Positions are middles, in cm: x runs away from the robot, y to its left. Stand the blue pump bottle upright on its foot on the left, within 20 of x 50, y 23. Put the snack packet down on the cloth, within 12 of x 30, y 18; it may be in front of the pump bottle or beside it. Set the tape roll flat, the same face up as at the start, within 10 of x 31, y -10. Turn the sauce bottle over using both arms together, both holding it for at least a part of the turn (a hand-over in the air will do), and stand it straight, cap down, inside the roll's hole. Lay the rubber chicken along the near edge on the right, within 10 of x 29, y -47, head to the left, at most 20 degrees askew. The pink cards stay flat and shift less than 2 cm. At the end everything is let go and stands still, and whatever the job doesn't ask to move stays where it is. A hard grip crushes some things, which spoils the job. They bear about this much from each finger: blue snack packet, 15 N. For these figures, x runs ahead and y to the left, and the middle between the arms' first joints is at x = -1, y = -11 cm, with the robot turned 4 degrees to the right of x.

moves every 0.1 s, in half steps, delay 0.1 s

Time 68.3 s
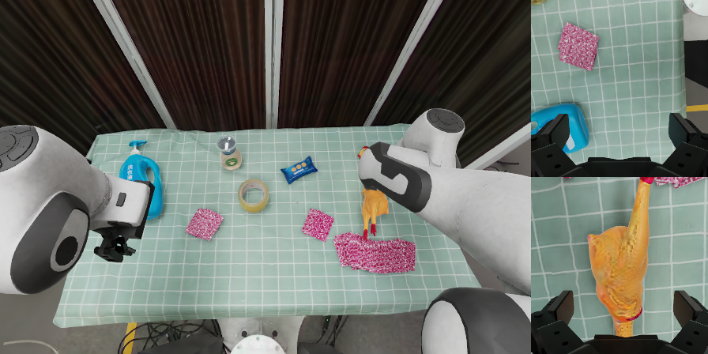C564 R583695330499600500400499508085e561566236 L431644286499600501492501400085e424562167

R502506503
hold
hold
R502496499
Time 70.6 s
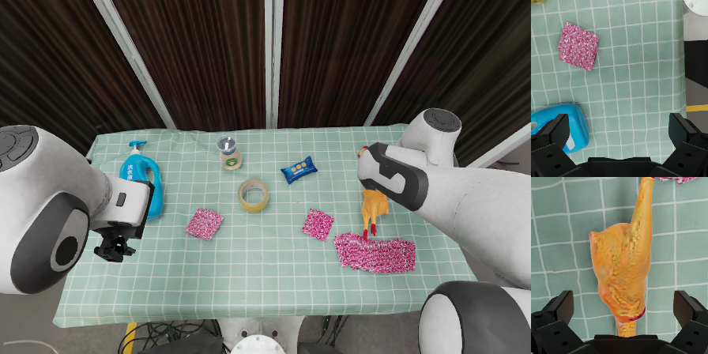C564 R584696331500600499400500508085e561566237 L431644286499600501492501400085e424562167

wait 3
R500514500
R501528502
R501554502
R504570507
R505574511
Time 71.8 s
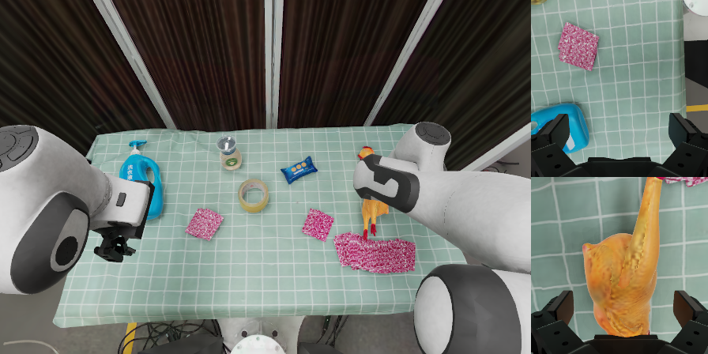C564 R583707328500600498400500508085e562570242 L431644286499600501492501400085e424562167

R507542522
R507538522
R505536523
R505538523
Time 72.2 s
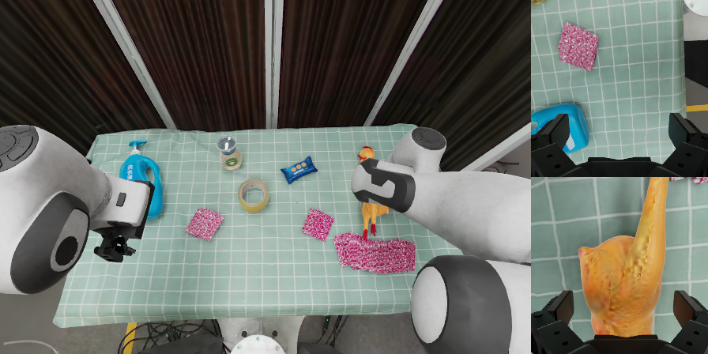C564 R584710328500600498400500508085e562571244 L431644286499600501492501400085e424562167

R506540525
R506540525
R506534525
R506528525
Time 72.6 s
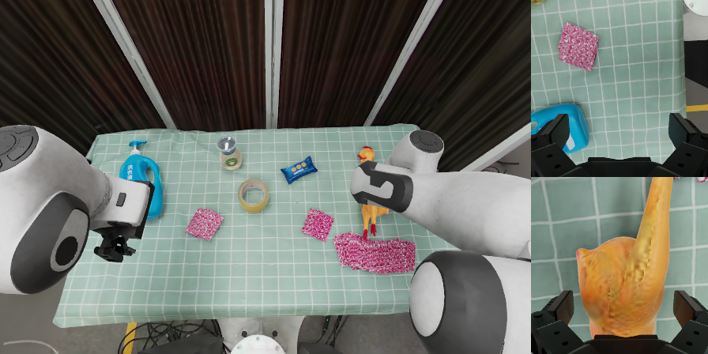C564 R584713328500600498400500508085e562572245 L431644286499600501492501400085e424562167

R506524525
R506520525
R506520525
R505520523
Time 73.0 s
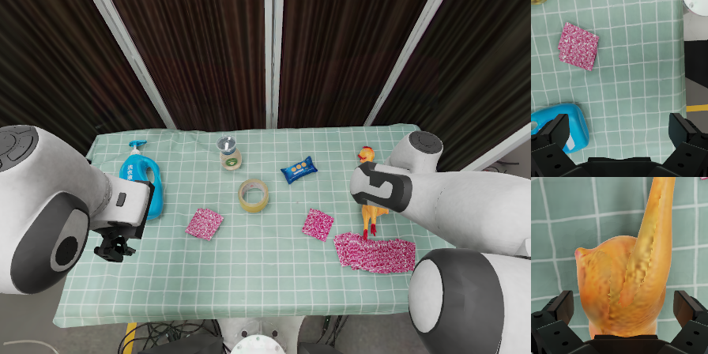C564 R584713329500600499400500508085e563573246 L431644286499600501492501400085e424562167

R503518517
R501512509
R499504503
R499496498
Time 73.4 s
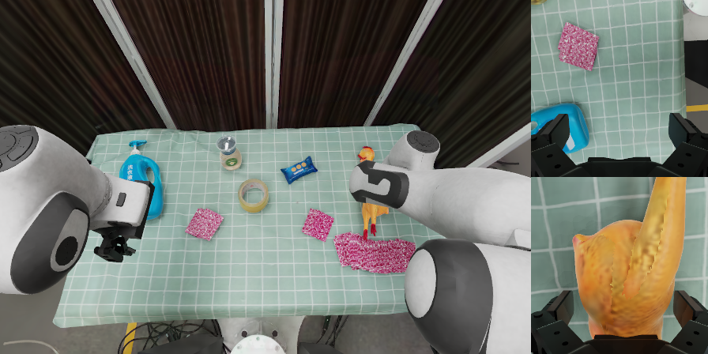C564 R584717331501600499400501508085e563575249 L431644286499600501492501400085e424562167

R499492498
R498490497
R498492497
R497492495
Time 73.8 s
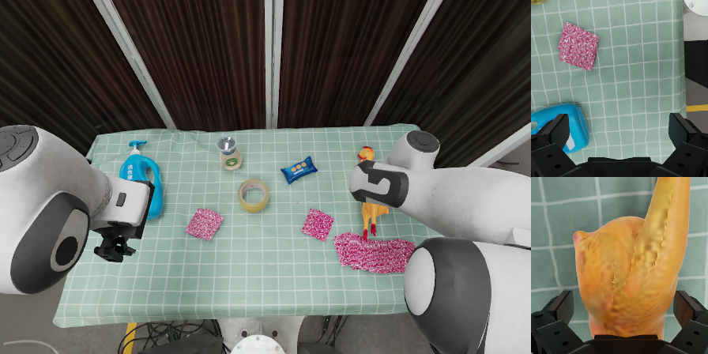C564 R585716332501600499400501508085e563576249 L431644286499600501492501400085e424562167

R497492495
R497492495
R497492495
R497494495
R496496493
R496498490
R496500490
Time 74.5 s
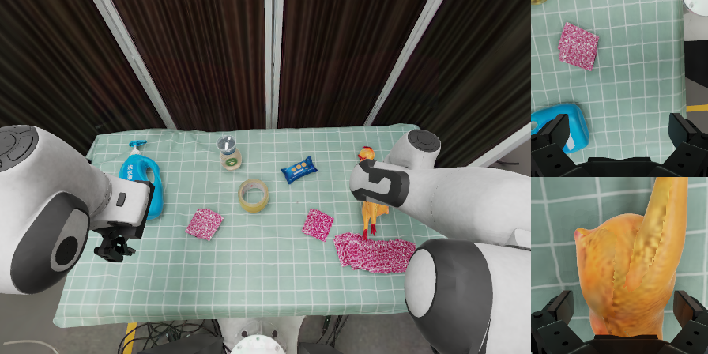C564 R585716332500600500400500508085e563575248 L431644286499600501492501400085e424562167

R497500492
R498500497
hold
hold
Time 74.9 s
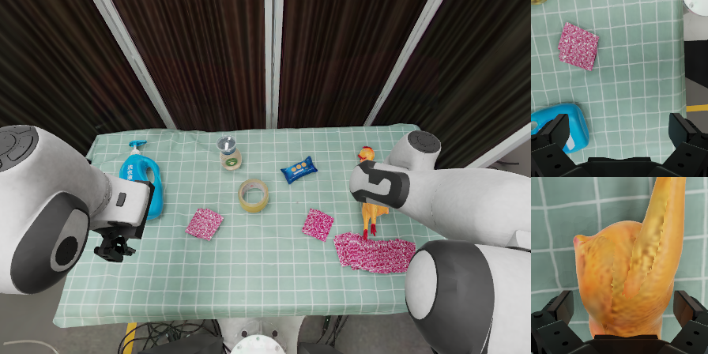C564 R584716331500600500400500508085e563575248 L431644286499600501492501400085e424562167

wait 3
R500500500500500500460
R500500500500500500460
R500500500500500500460
R500500500500500500460
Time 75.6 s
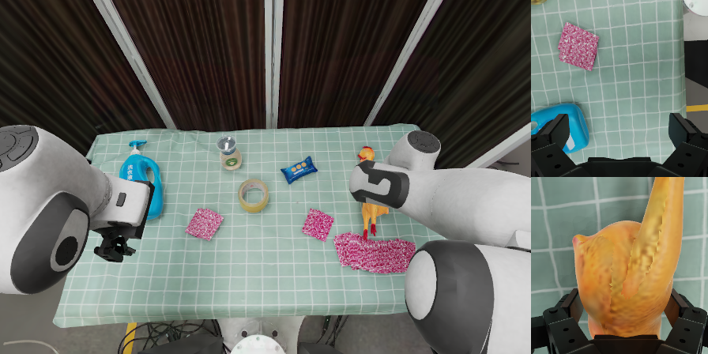C564 R584715331500600499400500508060e563575248 L431644286499600501492501400085e424562167

R500502500500500500460
R500502500500500500460
R500502500500500500460
R500502500500500500460
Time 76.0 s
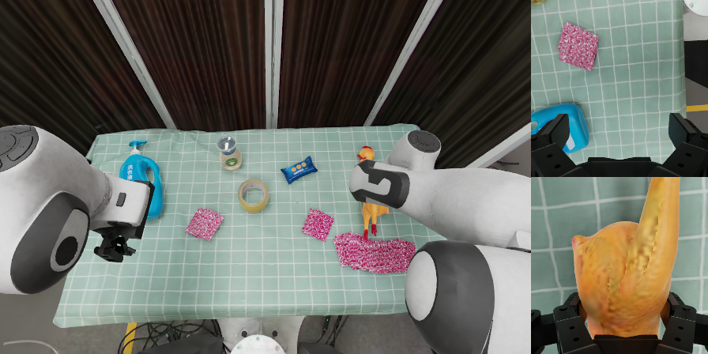C564 R584715331500600499400500508058e563574248 L431644286499600501492501400085e424562167

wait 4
R500492500
R500480500
R502454496500498500490
R503430493500494500490
R506416480500484500490
R509414466502476499490
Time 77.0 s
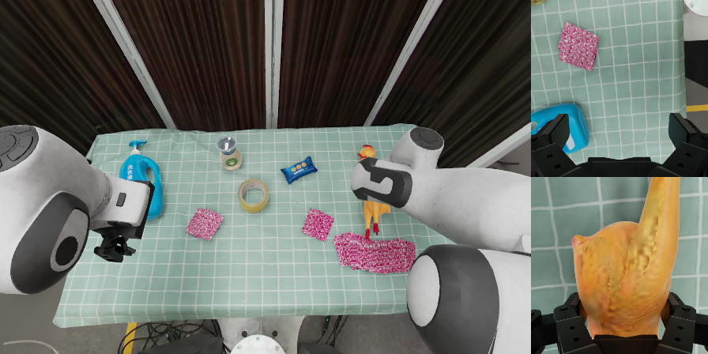C564 R585710331500600499400500505058e562572245 L431644286499600501492501400085e424562167

R515430445502466499490
R520450431500458500490
R524464419500452500490
R526472417500450500490
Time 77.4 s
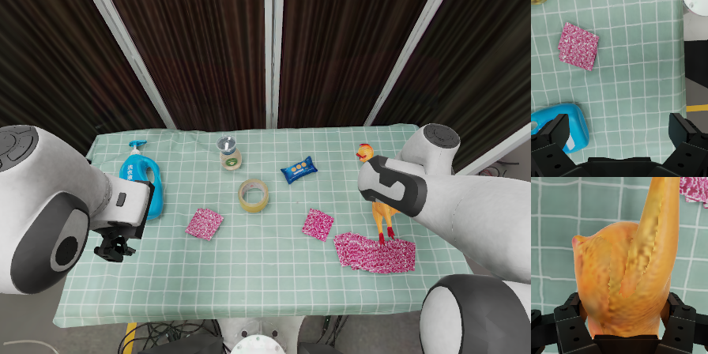C564 R587702323500600499401500485058e562566236 L431644286499600501492501400085e424562167

R523474420502448499490
R519474422502446499490
R516476424504446500490
R514478425506446498490
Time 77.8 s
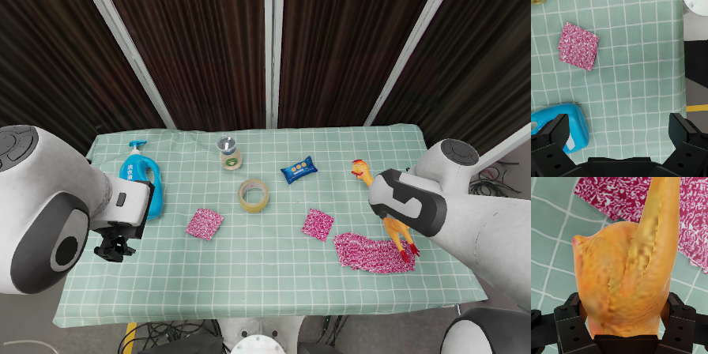C564 R590700311499600497409498458058e562562228 L431644286499600501492501400085e424562167

R514482425506446498490
R513482423505446497490
R511486420505444497490
R510488418507444496490
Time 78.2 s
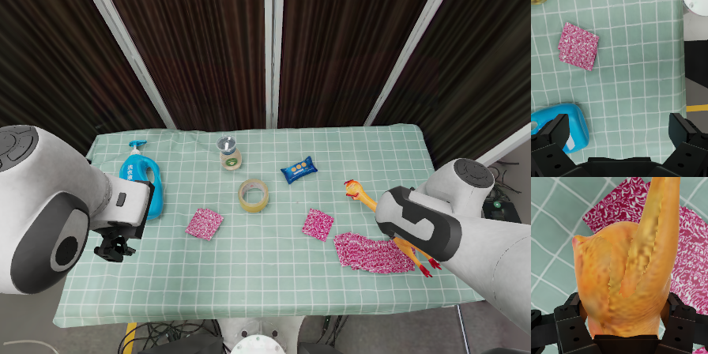C564 R592699299498600497425497434058e561559221 L431644286499600501492501400085e424562167

R507490418508444497490
R507492418507444496490
R507496418505444497490
R505498419505444497490
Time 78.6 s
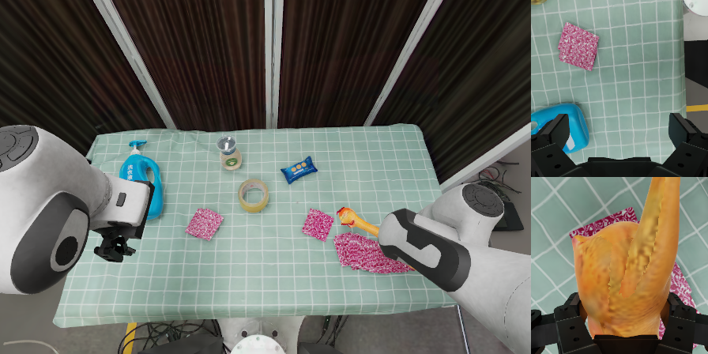C564 R592701286498600497448497415057e559556213 L431644286499600501492501400085e424562167

R503502418507444496490
R503504418507444496490
R501508419507446496490
R500512422507448496490
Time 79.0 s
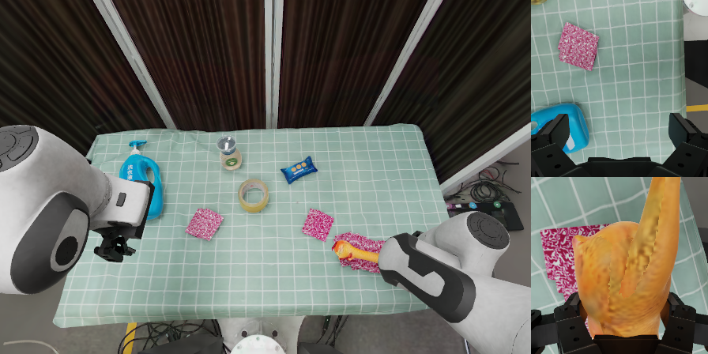C564 R591703274498600498475497403057e557555207 L431644286499600501492501400085e424562167

R504504446507464496490
R506514461506472494490
R507520474506478494490
R510520482504480495490
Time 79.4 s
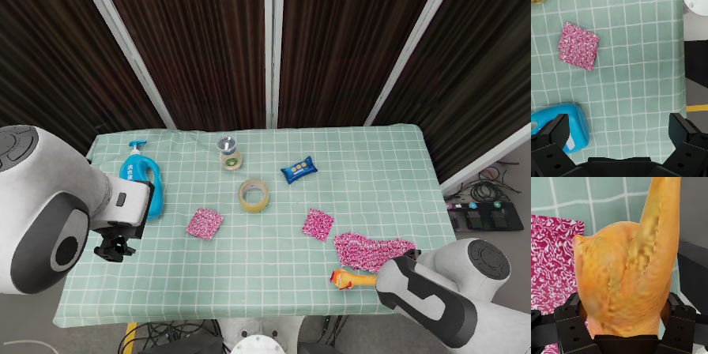C564 R590707265498600499491499400057e557554204 L431644286499600501492501400085e424562167

R512526490504486495490
R513530499502492496490
R515534505501494494490
R511536507
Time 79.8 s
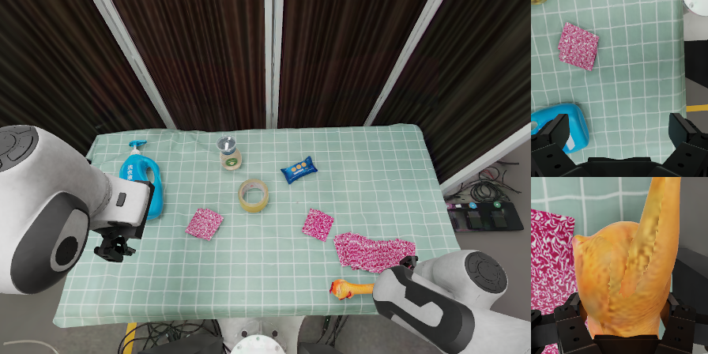C564 R589709263499600500496500400057e558555206 L431644286499600501492501400085e424562167

R513534509
R511528510
R510526512
R511526514
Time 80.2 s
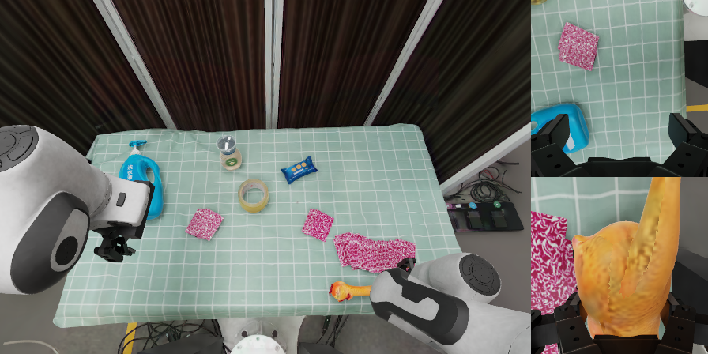C564 R590713262499600499496499400057e560556210 L431644286499600501492501400085e424562167

R511524517
R511520517
R511516517
R510512520
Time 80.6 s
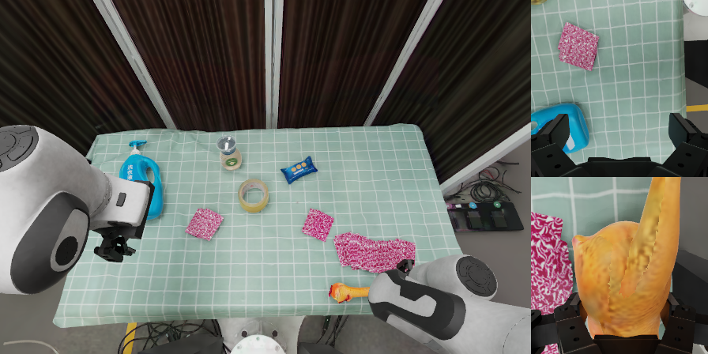C564 R590714261499600499497499400057e561556212 L431644286499600501492501400085e424562167

R510510520
R509510518
R506508513
R504506507
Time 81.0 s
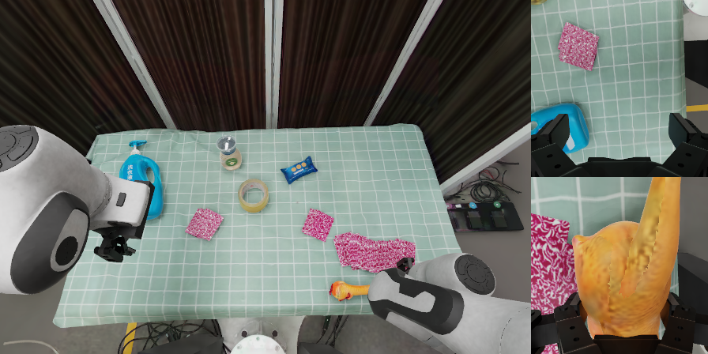C564 R591715264500600500498500400057e562557214 L431644286499600501492501400085e424562167

R503502501
hold
hold
R503500501500500500528 L509508506500504500461
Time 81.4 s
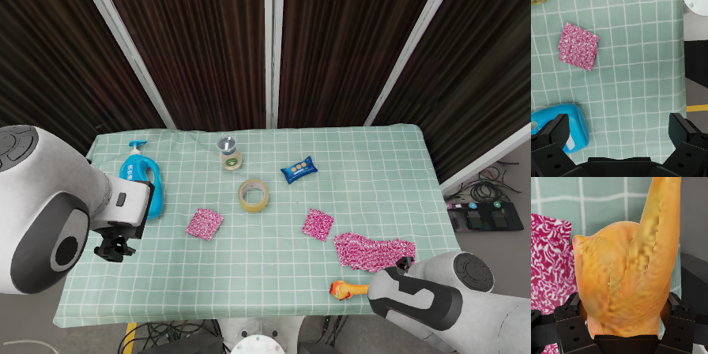C564 R591716264500600500498500400057e562557215 L431644286499600501492501400085e424562167

R503498501500500500528 L517514513500506500461
R503498501500500500528 L535530530500512500463
R503496501500500500521 L554548544500520500478
R502496499500500500509 L554552544497520499492
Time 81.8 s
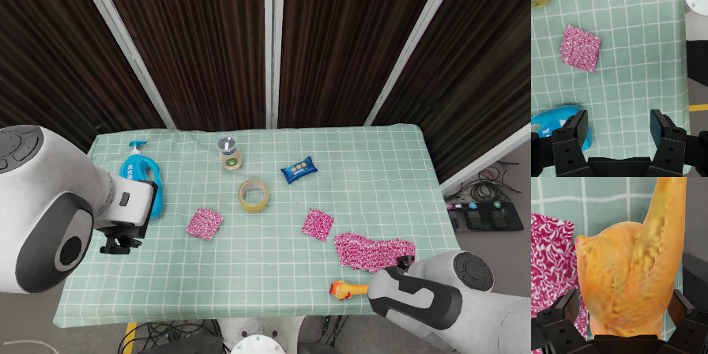C564 R591716264500600500498500400085e562557216 L433645289499600502489502401046e424561169

R501490494 L559562548496522498500
R501486494 L561566552496522498500
R500480493 L567566557496524498500
R500480493 L552550545496518498500
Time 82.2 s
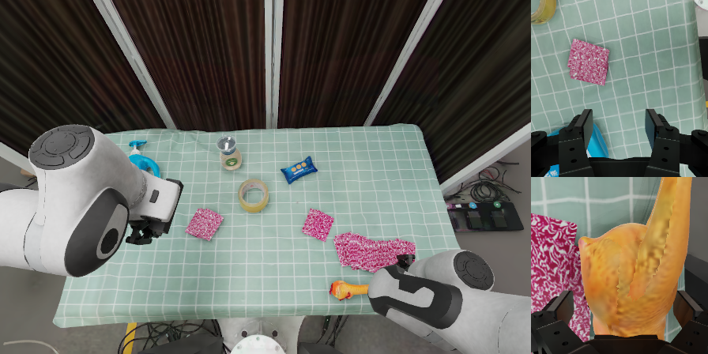C564 R591715265500600500498500400085e562557215 L441653294498600502479502402046e424558178

R499462491 L555550546495520496500
R498446489 L558552551495520496500
R498430489 L564558557497522495500
R498434489 L553548547498518497500
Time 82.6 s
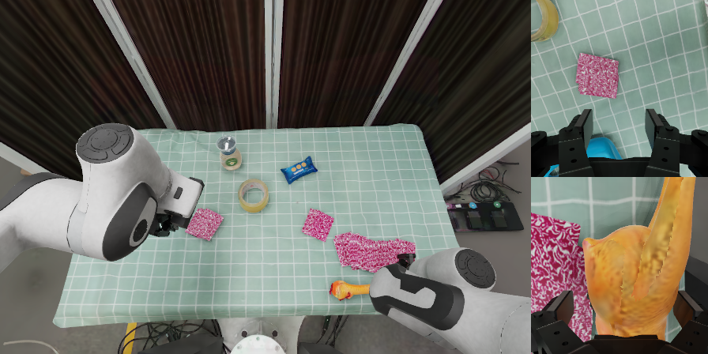C564 R591713265500600500500500400085e561556213 L448660300498600502470501404046e425555189

R497420488 L555554546495518496500
R495410484 L556560548495520496500
R495400482 L562566553498522497500
R495408482 L556560548498520497500
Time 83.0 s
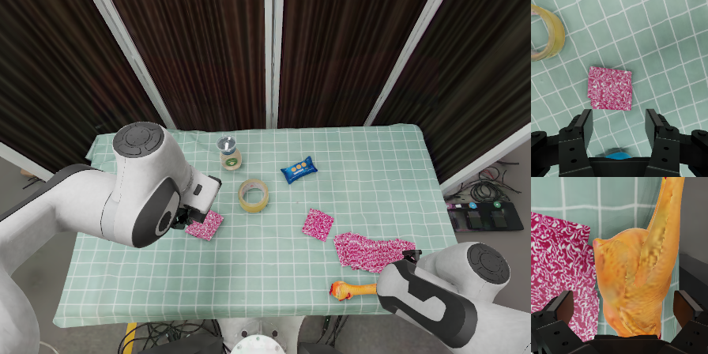C564 R592705266499600499500499400085e556554203 L455668305498600501462501407046e427554200

R497406481502506499500 L559566548496520498500
R497406481502506499500 L558568551496520498500
R499404479 L560574554498520497500
R499420479 L550562546499518498500
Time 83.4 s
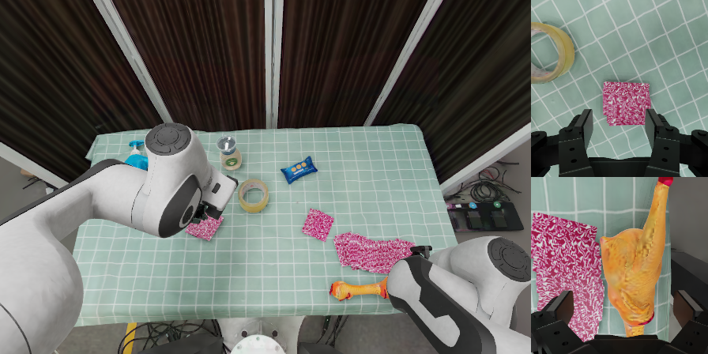C564 R593693266499600500500500400085e551554190 L462676310499600501455500411046e430554212

R502412477 L550566546497518499500
R506406475 L551570548497520499500
R508398476 L554572551500520500500
R507410477 L543564546500518500500
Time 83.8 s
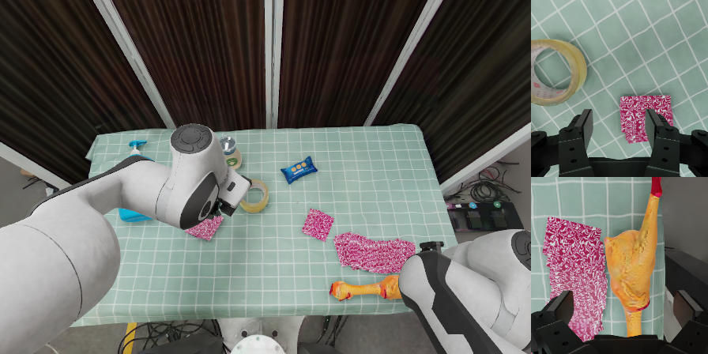C564 R594682267499600500499500400085e546555181 L469685315500600500448500414046e433556223

R504420476 L540562541500516500500
R500434474 L535554537500516500500
R499444472 L532548536500516500500
R499450472 L530542533500514500500
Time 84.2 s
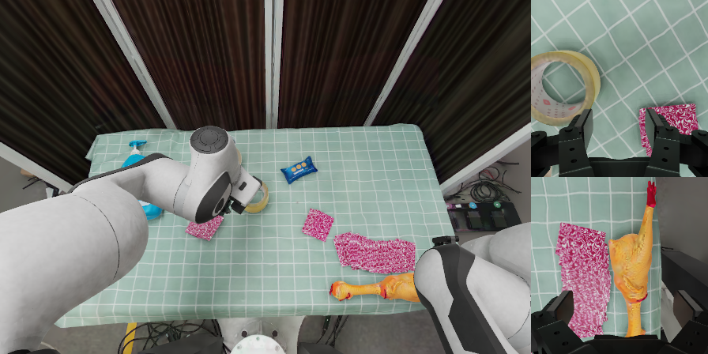C564 R596673267500600501499501400085e542556174 L474692319500600500444500417046e436560232

R499456472 L525538529500512500500
R497462473 L522532527501510502500
R497466473 L519528523501510502500
R496466472 L518526522501510502500
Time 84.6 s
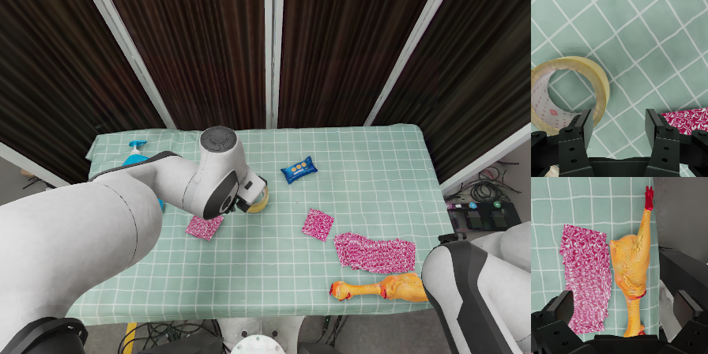C564 R596669267500600501499501400085e541557172 L477696321500600499441499419046e438562237

R496466472 L518526522502508499500
R496464472 L517526520502508499500
R496468472 L514524519502508499500
R496474472 L512520516500508500500
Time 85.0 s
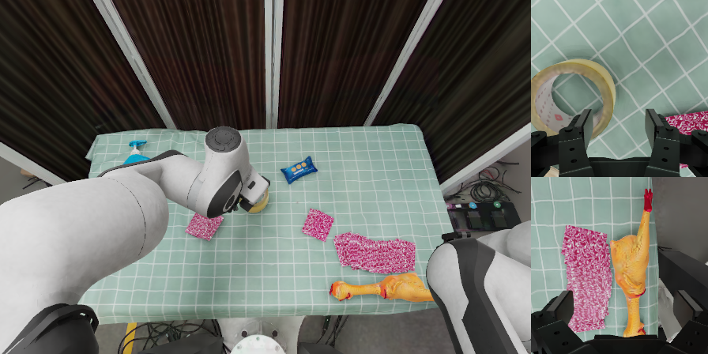C564 R597666267500600501498501400085e541558171 L478698323500600499440499420046e438563239

R495480470 L510516515500506500500
R494484471 L509512514
R492486469 L507510512
R494486471 L506510510
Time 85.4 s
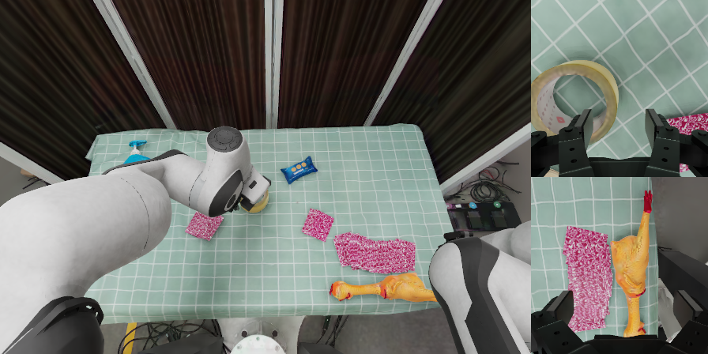C564 R597665267499600500498500400085e540558170 L479699323500600499439499420046e439564241

R494486475 L505510508
R495488484 L505510508
R494492490 L504508507
R492498495 L503506505
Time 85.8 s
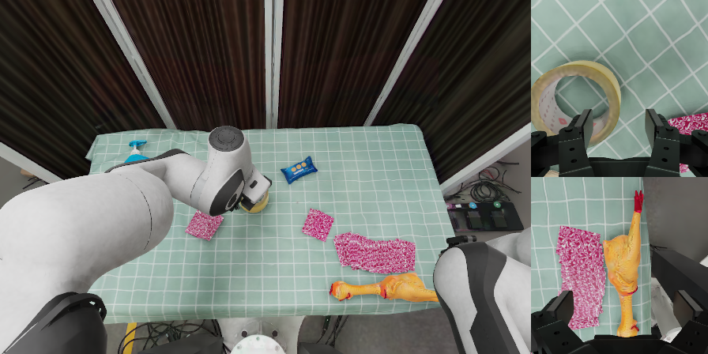C564 R597663264499600500498500400085e539559167 L480700324500600499438499422046e439564242

R494502499
hold
R500502504
R502502506 L497496499
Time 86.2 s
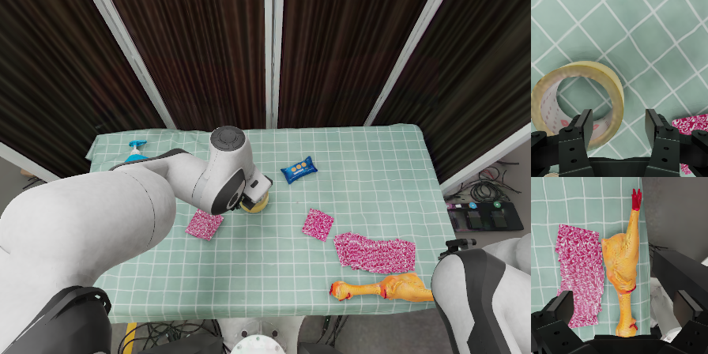C564 R596663263500600501498501400085e538560165 L480700325500600499438499422046e439565243

R503500508 L497496499
R503500508 L497496499
R503500508 L496496498
R503500508 L498496497
R503500508 L496496498
R503500508 L498496497
R502500506 L496496498
R502502506 L498496497
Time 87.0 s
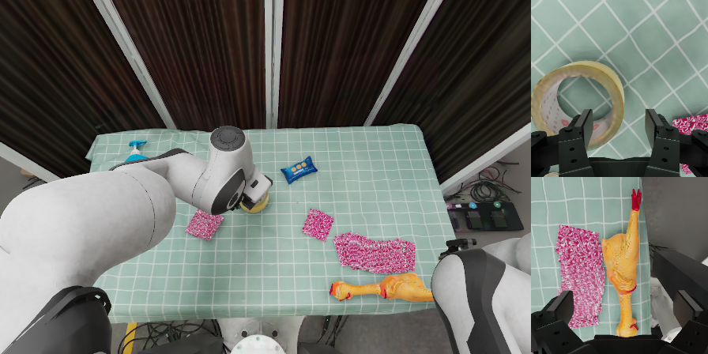C564 R596663263500600501498501400085e538560165 L480700325500600499438499422046e439565243

R500502504 L498496497
R502504503 L496496498
R502504503 L498496497
R501504502 L498496497
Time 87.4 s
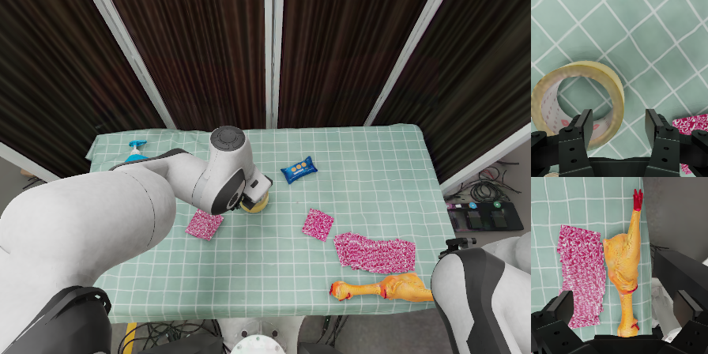C564 R596663264500600501498501400085e538560166 L480700325500600499438499422046e439565243

L498498497
L498498497
L498500497
L498500497
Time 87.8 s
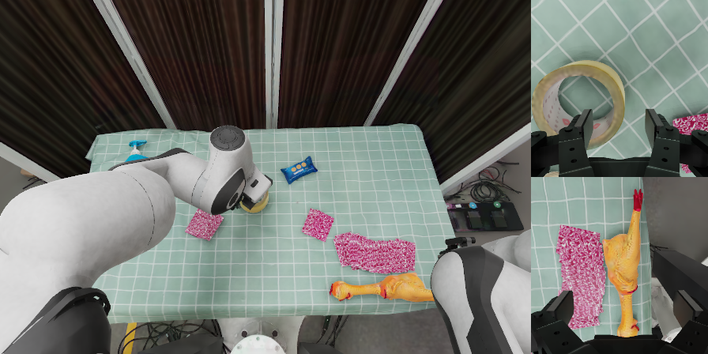C564 R596664264500600500498500400085e539559166 L480700325500600499438500422046e439565242

L498500497
L498518497
L497536499
L498552501
L500562507
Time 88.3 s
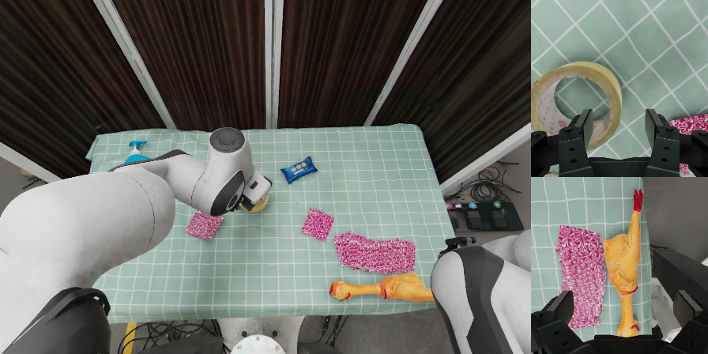C564 R596664264500600500498500400085e539559166 L479702323500600499437499422046e439565243

L503568512
L504566514
L505554516
L508546516
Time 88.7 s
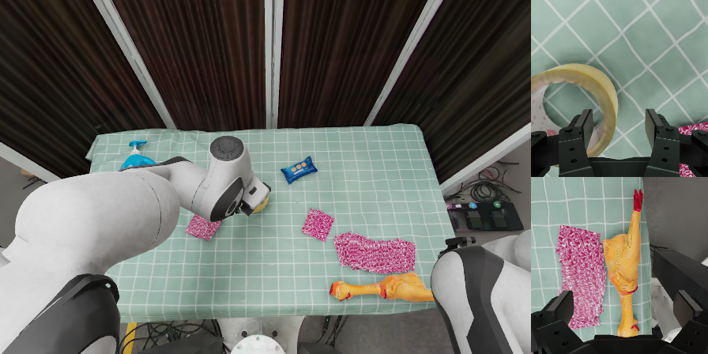C564 R596664264500600500498500400085e539559166 L479708323500600499437499423046e440567246

L509540518
L507538519
L507540519
L507542519
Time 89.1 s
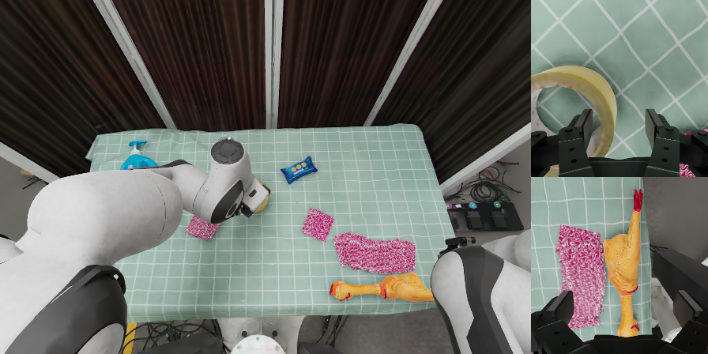C564 R596664264500600500498500400085e539559166 L479710323500600499436500423046e441568248

L508542521
L510536520
L510532520
L511526521
